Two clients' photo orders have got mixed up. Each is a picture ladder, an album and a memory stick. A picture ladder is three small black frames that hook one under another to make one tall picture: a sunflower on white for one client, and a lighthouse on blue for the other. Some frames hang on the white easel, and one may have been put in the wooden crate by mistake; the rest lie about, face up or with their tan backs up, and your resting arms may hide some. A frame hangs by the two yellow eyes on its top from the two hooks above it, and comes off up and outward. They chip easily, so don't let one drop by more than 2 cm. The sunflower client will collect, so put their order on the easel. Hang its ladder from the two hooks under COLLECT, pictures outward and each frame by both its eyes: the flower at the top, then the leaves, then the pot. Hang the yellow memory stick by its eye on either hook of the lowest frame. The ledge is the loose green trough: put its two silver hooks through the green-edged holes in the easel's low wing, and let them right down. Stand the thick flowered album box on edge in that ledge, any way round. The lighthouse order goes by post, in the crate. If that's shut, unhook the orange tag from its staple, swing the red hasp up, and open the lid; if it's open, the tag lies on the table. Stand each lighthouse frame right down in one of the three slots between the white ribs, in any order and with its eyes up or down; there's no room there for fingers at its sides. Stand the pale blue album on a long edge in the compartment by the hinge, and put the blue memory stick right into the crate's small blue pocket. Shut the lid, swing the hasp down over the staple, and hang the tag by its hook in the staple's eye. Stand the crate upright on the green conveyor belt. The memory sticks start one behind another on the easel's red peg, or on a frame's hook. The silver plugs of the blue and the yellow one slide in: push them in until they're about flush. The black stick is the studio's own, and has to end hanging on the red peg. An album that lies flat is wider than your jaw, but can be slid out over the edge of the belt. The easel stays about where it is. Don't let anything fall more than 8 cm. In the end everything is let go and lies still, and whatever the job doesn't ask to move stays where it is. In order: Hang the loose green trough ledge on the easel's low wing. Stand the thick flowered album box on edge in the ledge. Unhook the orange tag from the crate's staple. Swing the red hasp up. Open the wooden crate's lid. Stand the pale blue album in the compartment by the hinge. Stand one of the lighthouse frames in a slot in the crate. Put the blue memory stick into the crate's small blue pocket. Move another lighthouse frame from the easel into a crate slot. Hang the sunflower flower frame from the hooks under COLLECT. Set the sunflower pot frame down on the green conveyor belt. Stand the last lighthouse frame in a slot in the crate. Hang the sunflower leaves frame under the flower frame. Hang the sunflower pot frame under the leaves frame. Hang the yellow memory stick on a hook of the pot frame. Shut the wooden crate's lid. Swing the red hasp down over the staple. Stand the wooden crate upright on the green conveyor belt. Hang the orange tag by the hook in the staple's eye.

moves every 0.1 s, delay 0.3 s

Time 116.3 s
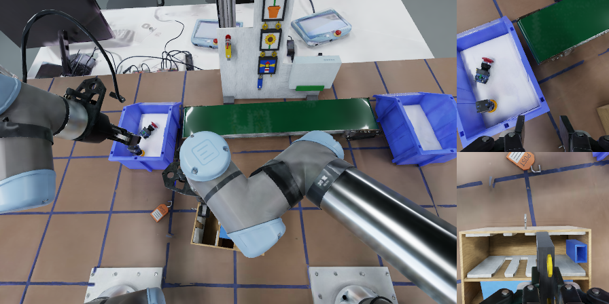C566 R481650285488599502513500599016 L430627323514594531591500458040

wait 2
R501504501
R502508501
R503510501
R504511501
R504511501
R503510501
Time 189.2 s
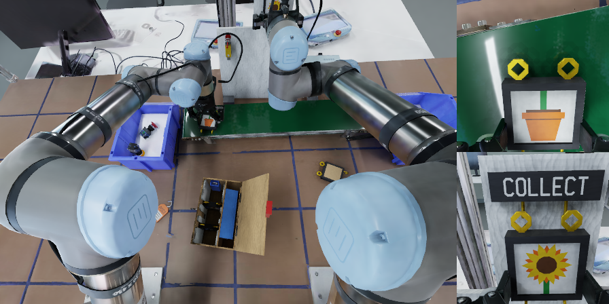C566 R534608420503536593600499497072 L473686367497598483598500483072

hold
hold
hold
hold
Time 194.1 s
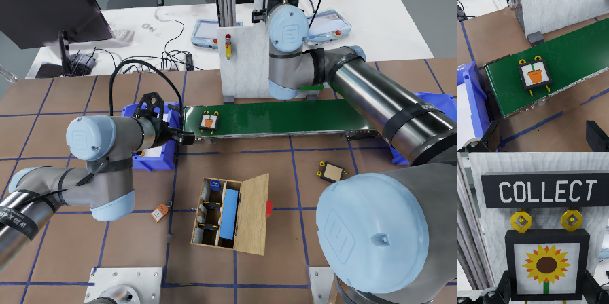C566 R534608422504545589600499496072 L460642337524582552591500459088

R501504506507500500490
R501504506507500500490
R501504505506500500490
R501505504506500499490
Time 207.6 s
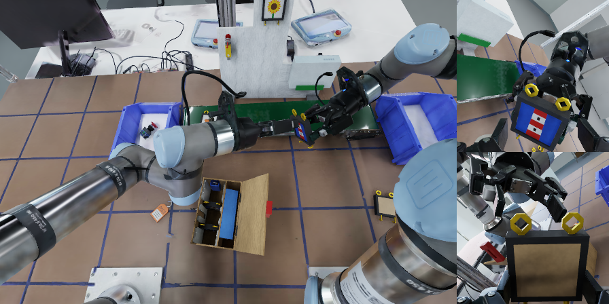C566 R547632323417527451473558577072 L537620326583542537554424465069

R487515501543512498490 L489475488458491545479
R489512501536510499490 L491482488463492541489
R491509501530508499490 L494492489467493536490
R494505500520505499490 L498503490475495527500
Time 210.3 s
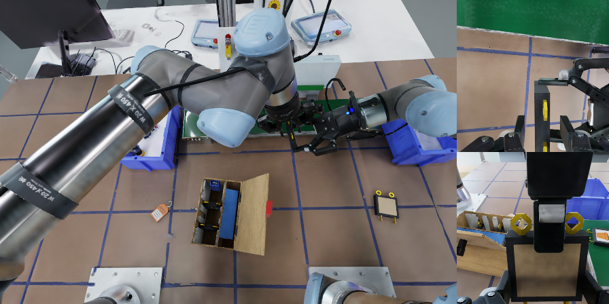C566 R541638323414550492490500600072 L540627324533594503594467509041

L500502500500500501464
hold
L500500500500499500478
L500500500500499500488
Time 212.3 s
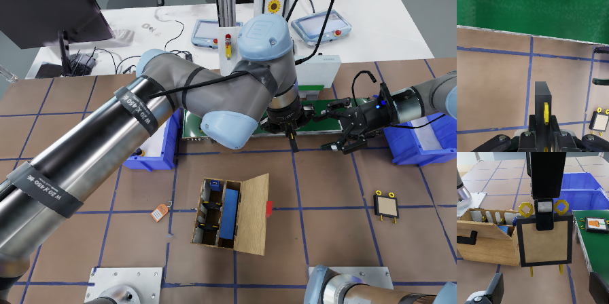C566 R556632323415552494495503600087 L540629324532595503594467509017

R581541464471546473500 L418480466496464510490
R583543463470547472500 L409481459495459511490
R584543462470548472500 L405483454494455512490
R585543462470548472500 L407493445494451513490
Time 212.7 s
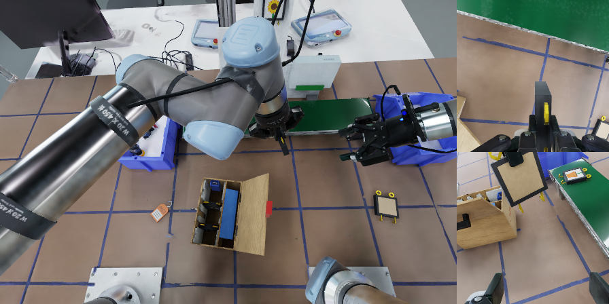C566 R575639316427568507530522593087 L530627320528596506592471525016

R585543461470549471500 L410502438494448514490
R585543461470549471500 L420517429494446514490
R585542460470549471500 L429529423494445515490
R585542460471548471500 L441538422494447514490
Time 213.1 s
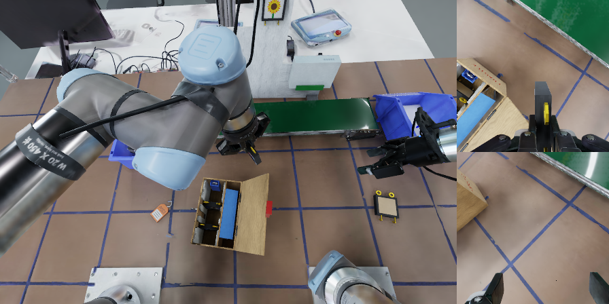C566 R594650307449585512568531567087 L508623309515598510580482558016

R584541460471548471500 L449543423494449514490
R577539463473544474500 L460543435495458511490
R569536466476540476500 L469542446496465509490
R553539472481530482500 L479545463498477507490
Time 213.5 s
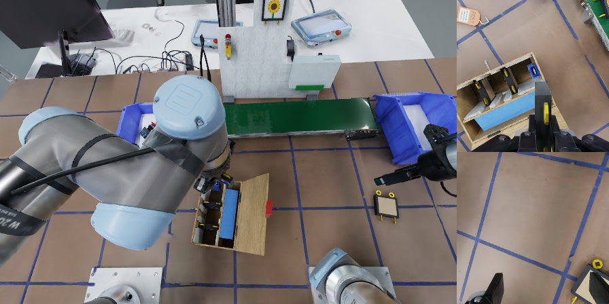C566 R614660297474597503593524526087 L490629292499600508548494588017

R539543477486522486500 L487549477499485504490
R524542483491514491500 L493547487500492503490
R513540487495508495500 L496543494500496501490
R507529491497504497500 L498532497
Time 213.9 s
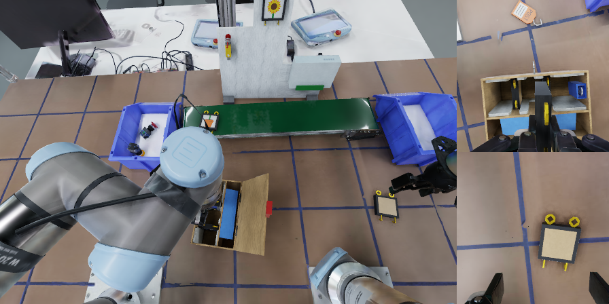C566 R630668289491599490599508493087 L482638280490599502521500598017

R503519495 L499521498
R502511497 L499511499
R501505499 L500506499
R501503499 L500503500
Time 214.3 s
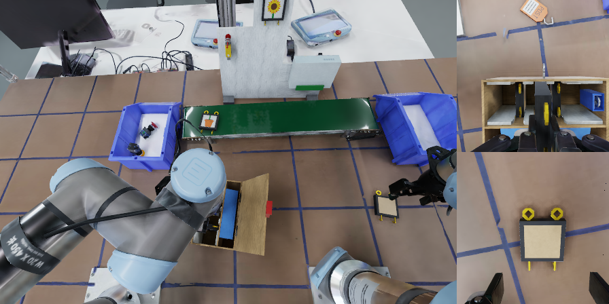C566 R635679285497598483598500482087 L480649277488599501514500599017

hold
hold
hold
hold
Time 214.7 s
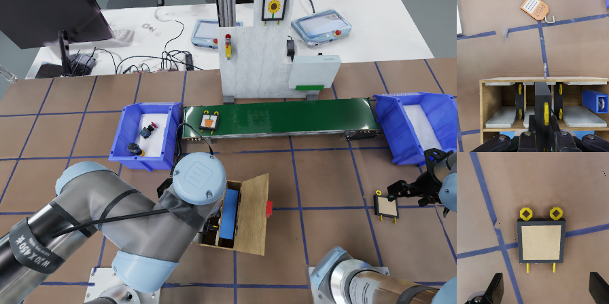C566 R635681284497598482598499481087 L480652276488599501514500599017

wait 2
L500503500
L501507500499500501490
L502509500
L503510500
L503510499499500500490
L502510499499500499490
L500512500499500496490
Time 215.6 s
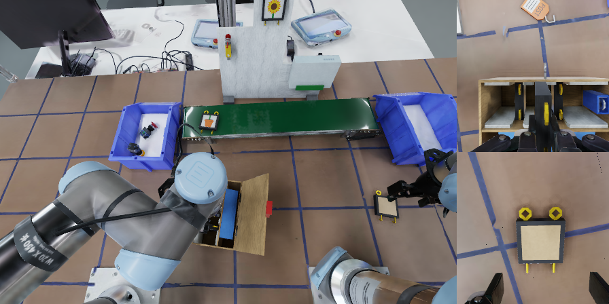C566 R636681284497598482598499481087 L480653277487599501514501599017

L498514500499500494490
L496520500499500491490
L494524500499500489490
L495533500499500490490
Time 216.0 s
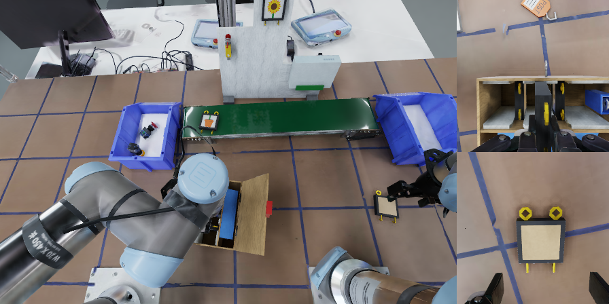C566 R636681284497598482598499481087 L481655276488599500514502599017

L496541500499500492490
L498547500500500495490
L499552500
L499552500
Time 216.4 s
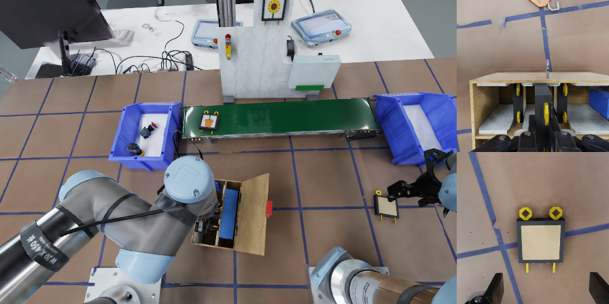C566 R636681284497598482598499481087 L480660277495600499514502599017

L500551499
L500542499
L500534499
L500522499
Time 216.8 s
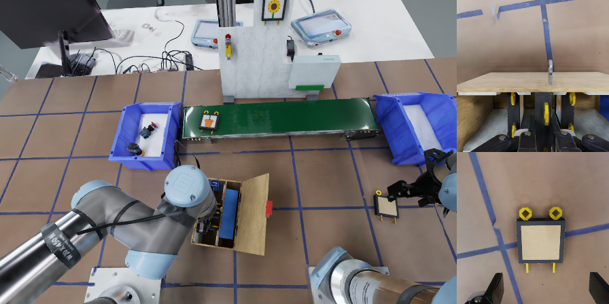C566 R636681284497598482598499481087 L479673277499600499514501599017

L500514499
L500507500
L500504500
L500502500
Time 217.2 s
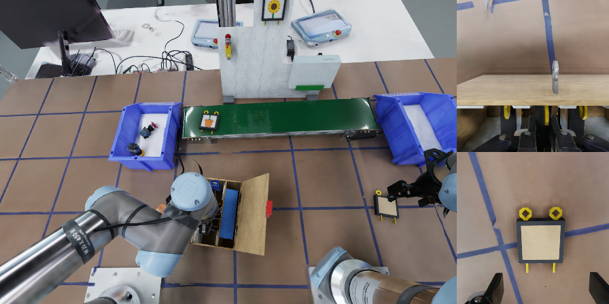C566 R636681284497598482598499481087 L479681277499600499514501599017

hold
hold
hold
hold
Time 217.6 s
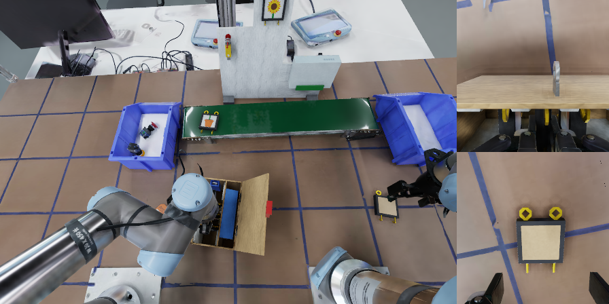C566 R636681284497598482598499481087 L479683277499600499514501599017

hold
L500500500500500500514
L500499500500500500510
L500499500500500500510
L500499500500500500510
L500492500
L500484500
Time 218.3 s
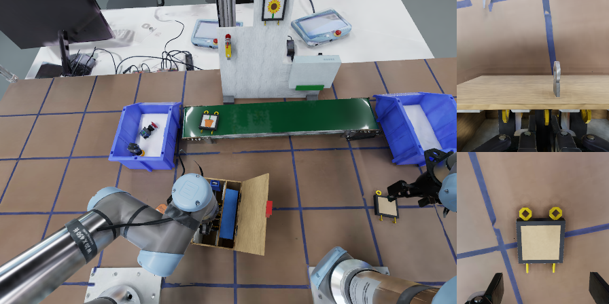C566 R636681284497598482598499481087 L479683277499600499514501599021

L500466500
L500451500
L500444504
L500441507
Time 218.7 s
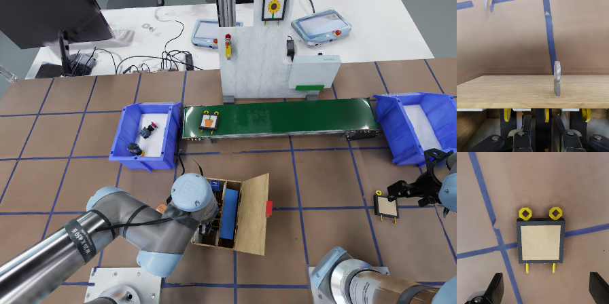C566 R636681284497598482598499481087 L479681277499600499514501599026

L500442517501503501500
L500444526502506502500
L501448531507517504506
L503453533511527507506
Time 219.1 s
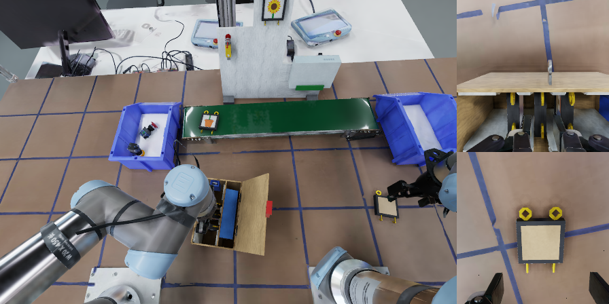C566 R636681284497598482598499481087 L479669277499600499514501599026

L505455534516539509515
L506457534519547511515
L508456535521552512519
L509456535522555513518
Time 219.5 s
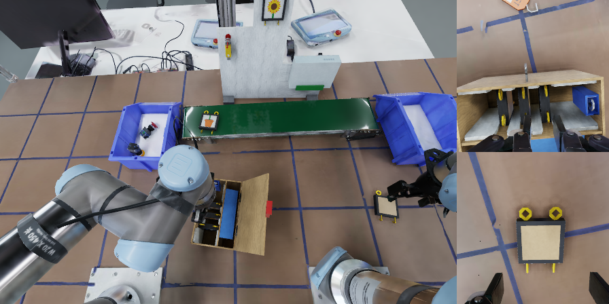C566 R636681284497598482598499481087 L480657284496600503525498597029

L509456535523556514519
L509455535523556514518
L509456535523556514519
L509456534523556515518
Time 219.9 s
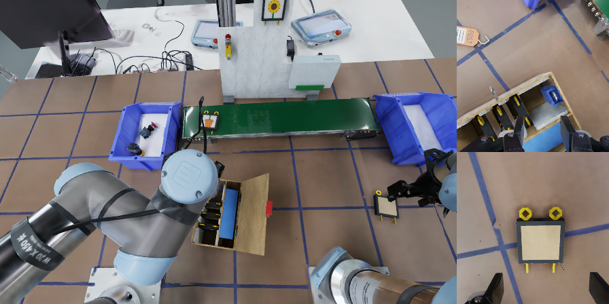C566 R636681284497598482598499481087 L481647292493597522563487577046

L510456534523557515519
L510456534524557514518
L509459532522553513517
L508461530521550512516
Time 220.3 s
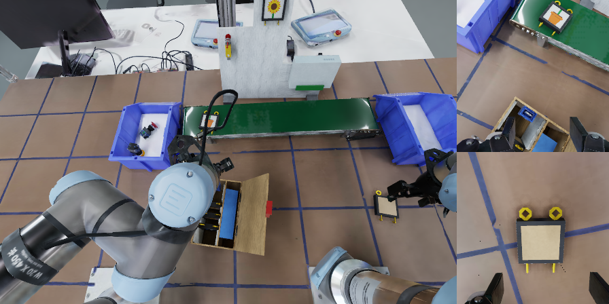C566 R636681284497598482598499481087 L484636301498590543592484536064

L507468524517541510511
L505474519514532508509
L504483512510521506500
L502490507506513504500
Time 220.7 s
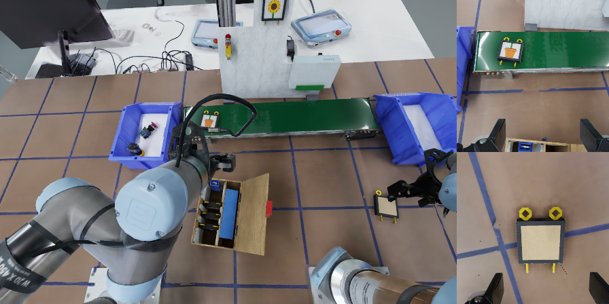C566 R636681284497598482598499481087 L486627308512582556599492490081

L501494504503507502500
L500497502502503501500
hold
hold
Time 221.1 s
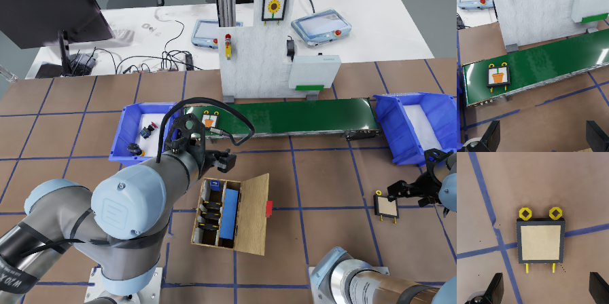C566 R636681284497598482598499481087 L488622312520577560595499469088

hold
hold
hold
R499507499
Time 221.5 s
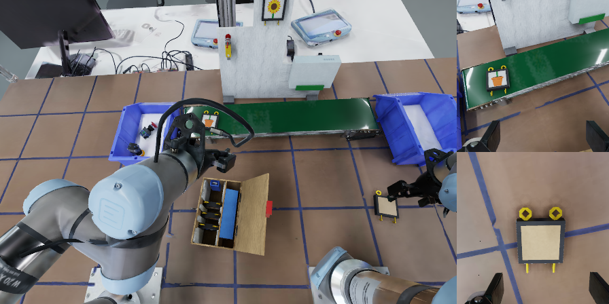C566 R636681284497598482598499481087 L488621312521576561594500467088

R499514498
R498530496
R498544493
R498550492
R498552491
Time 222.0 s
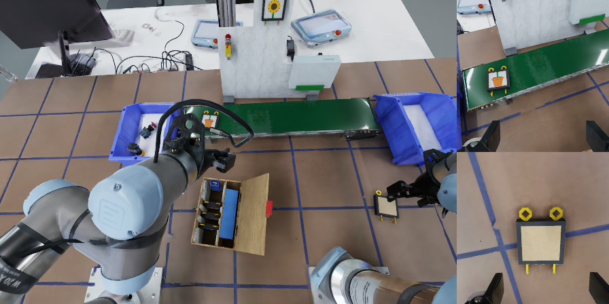C566 R635682284497598482598499481087 L487621312521576561594500467088

R498546492
R499539493
R499530494
R499523495
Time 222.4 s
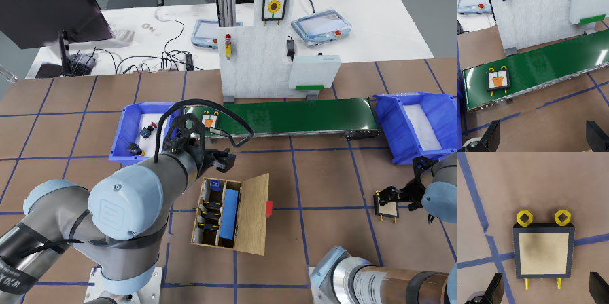C566 R635692283497598482598500481087 L487621312521576561594500467088

R500515497
R500509498
R500505499500501500472
R500502499500501500472
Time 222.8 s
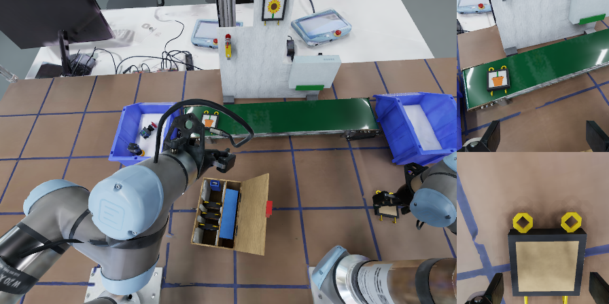C566 R635701281497598482598500481087 L487621312521576561594500467088

R500501499500501500472
hold
R500500500500500500484
R500497499500500500487
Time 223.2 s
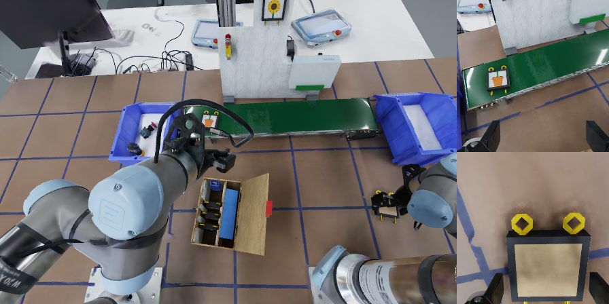C566 R634703281497598482598500481081 L487621312521576561594500467088

R500492500500500500487
R500487500500500500487
R500476500
R501466501
R501465501
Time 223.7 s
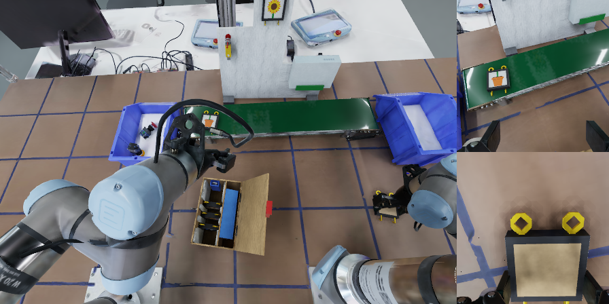C566 R634702280497598482598500480072 L487621312521576561594500467088

R501466501
R501475501
R501483501
R500490501
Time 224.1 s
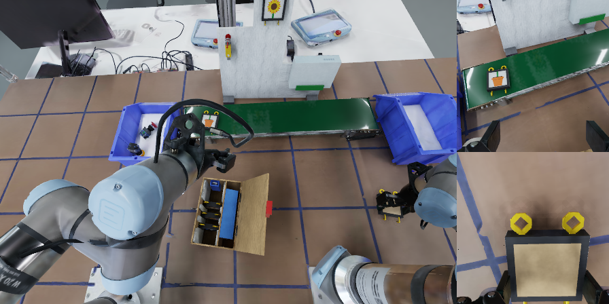C566 R634696280497598482598500480072 L487621312521576561594500467088

R500494501
R500497501
hold
hold
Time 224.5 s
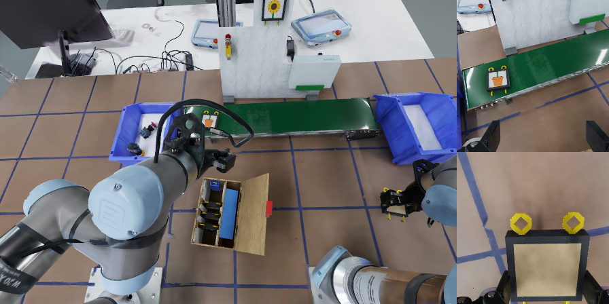C566 R634691280497598482598500480072 L487621312521576561594500467088

hold
hold
hold
hold
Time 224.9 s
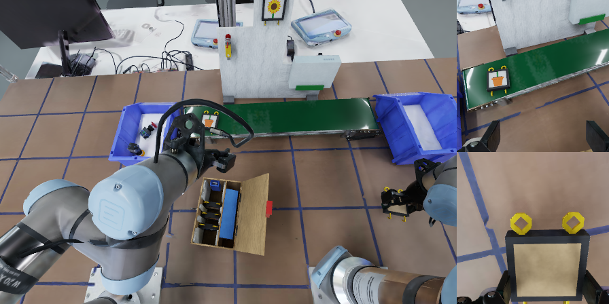C566 R634690281497598482598499480072 L487621312521576561594500467088

hold
hold
hold
hold
hold
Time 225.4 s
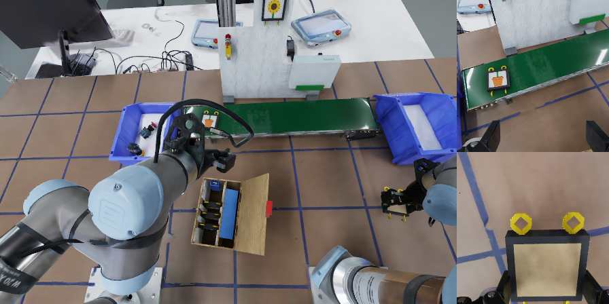C566 R634691281497598482598499481072 L487621312521576561594500467088

hold
R494495502501498504490 L506501501500502496500
R488490506501495507490 L511501503499503492500
R472479514503489516490 L525501506499506483500
R458468521504484524490 L536502508499508475500
R441457529506479533490 L551502512499511464500
R429447535507474539490 L562502514499514456500
R421441538508472544490 L570501516499516450500
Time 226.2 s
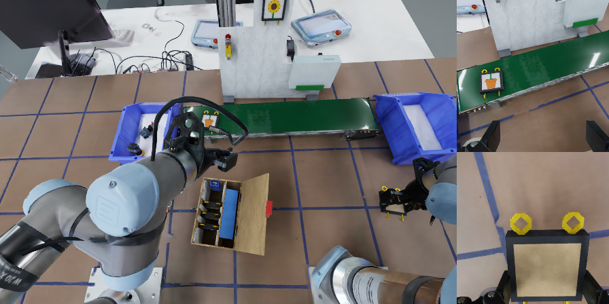C566 R631689282491598483599506485072 L490621313528575560593494465088

R416437540509470546490 L574501516499517447500
R414435541509469548490 L575500515499518445500
R413434541509469548490 L575500514499518445500
R413433542509469549490 L571502514499516452500
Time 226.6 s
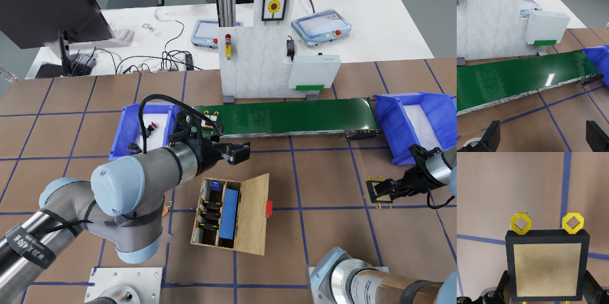C566 R616678290465592484593536505072 L505622317557561555582463456088

R413433542509469549490 L568504514499514460500
R414433542509469549490 L557506512499510473500
R414433541509469549490 L547507510499507483500
R414434541509469549490 L532506507500504491500
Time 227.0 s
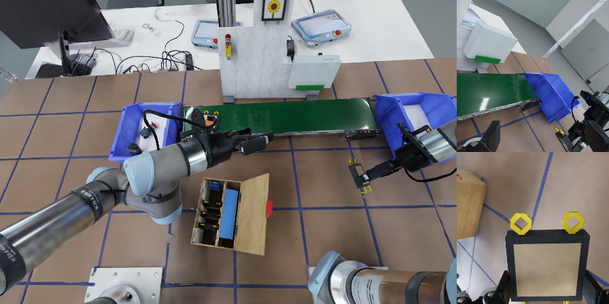C566 R595663300437574477567567531072 L523621321584529545551432448088

R414434541509469549490 L519504505500502495500
R419438539508471546490 L510502503
R424442537508473544490 L505501501
R438453530506478536490 L502501501
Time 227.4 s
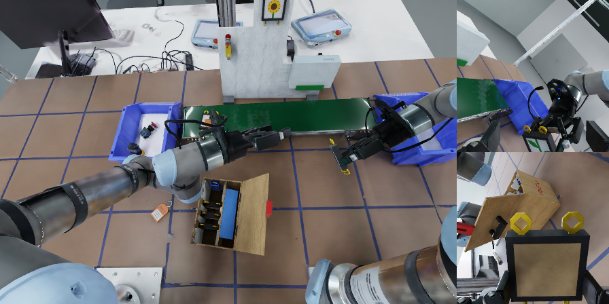C566 R574648310420546462524583550072 L535622324591514539535424445088

R450462524505482528490 L501501500
R467475516503488519490
R480485510502493511490
R489492505501496506490
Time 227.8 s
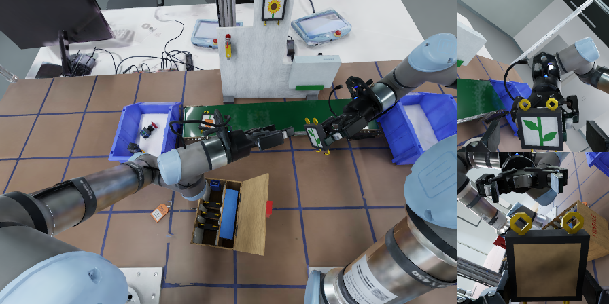C566 R556634319419520445482581556072 L537622324592512538533423445088

R495496503500498503490
R498498501
hold
hold
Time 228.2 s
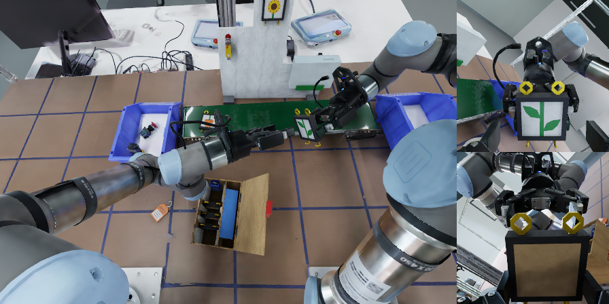C566 R550629322421511439468576556072 L537622324592512538533423445088

hold
hold
hold
hold
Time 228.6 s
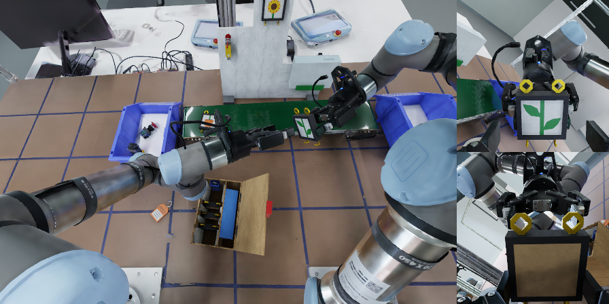C566 R550629322421510439466576556072 L537622324592512538533423445088

hold
L508499503
L515500506
L526500511500500501500
L534502514
L536503515
L536504515
L530504513
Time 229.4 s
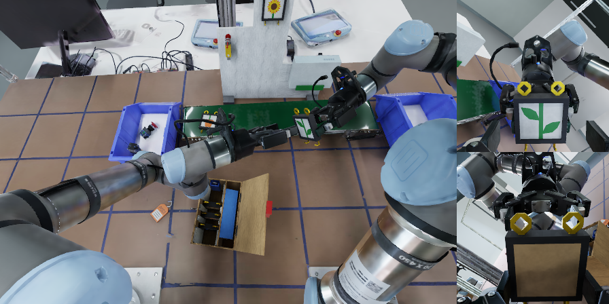C566 R550629322422510439467576555072 L540622325591512538533424445088

L524504510
L516503507
L510502504
L506502503499500501472
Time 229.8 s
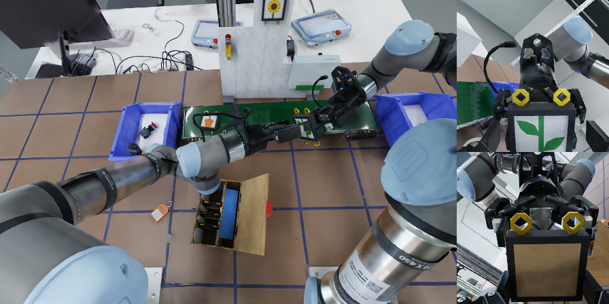C566 R550629322422510439467576556072 L548623329591513538534424445088

L504502502499500501472
L503501501499500500472
hold
L500500500500501500487
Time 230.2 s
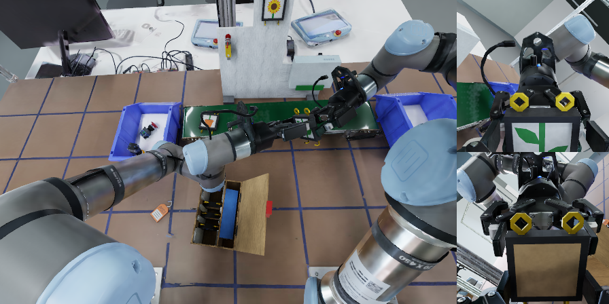C566 R550629322422510439467576556072 L551623330591513538534424445087

L500500499500501500488
L499500499500501500488
hold
hold
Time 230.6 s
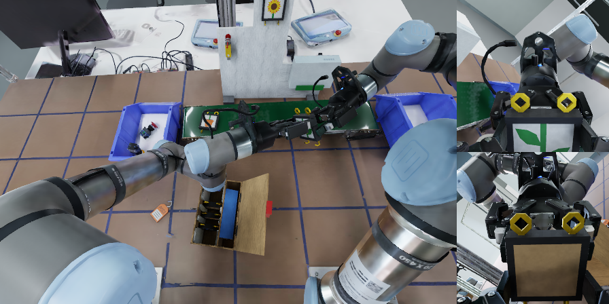C566 R550629322421510439467576556072 L552623330591514538534423446072

hold
hold
R499500500500500500515
R499500500500500500515
R500500501500500500515
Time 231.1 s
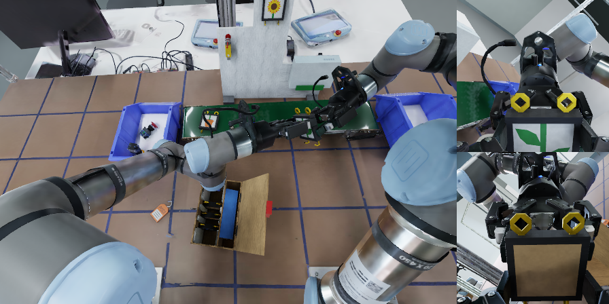C566 R550629322421510439467576556072 L552623330592514538534423445072

R500500501500500500515
R507499506500500500512
R514499511
R529497523501501499500
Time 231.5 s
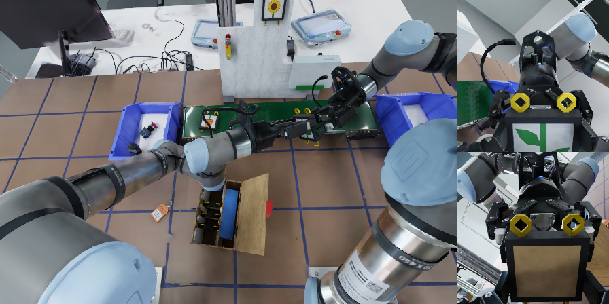C566 R550629322421510439467576556081 L551624330592514537534423445072

R543496533
R546496537505511494500
R546496539509520490500
R540497535514532484492 L499500509502497503490
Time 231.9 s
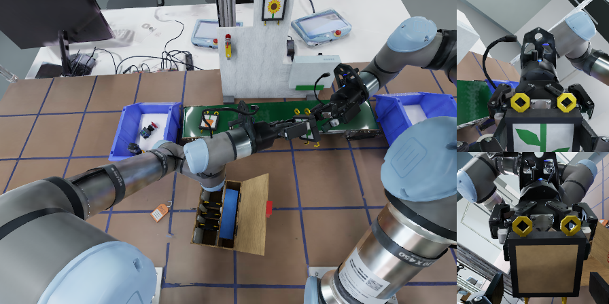C566 R552628325421511439467576556087 L551624330592514537534423445072

R534498532518541479492 L497500517503494505490
R529498529520547476485 L492502540505487512490
R527498527522551474485 L487502559507481518490
R526497526523553473484 L482503581509475525490
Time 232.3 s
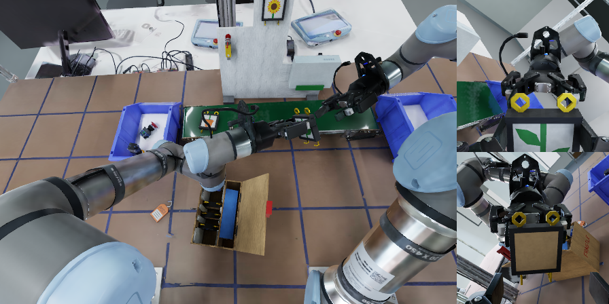C566 R562627333417518448477575562087 L551624330592514538534424445072

R526496526524554473486 L477504596511470530490
R526495525525555473485 L474504605512467533490
R525496523523552474487 L472503610513465535490
R520495518520544479491 L478504585510473528490
